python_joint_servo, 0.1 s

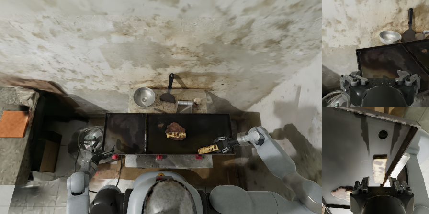R joints -14 3 -51 97 -154 -21 65, 292 -333 113, -10 60 -79, -97 -24 -5, 54. L joints 129 -72 -74 -135 -29 30 32, 298 341 180, 79 -23 -57, -26 -97 2, 102. Camera 74 30 1326, 38 -1 -93, 1 -100 2
right.servo_j([-0.252, 0.058, -0.898, 1.701, -2.696, -0.371, 1.139])
right.gripper.move(0.054)
left.servo_j([2.251, -1.262, -1.295, -2.362, -0.498, 0.515, 0.554])
left.gripper.move(0.102)

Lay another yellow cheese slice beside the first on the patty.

right.servo_j([-0.262, 0.069, -0.906, 1.683, -2.706, -0.385, 1.127])
right.gripper.move(0.055)
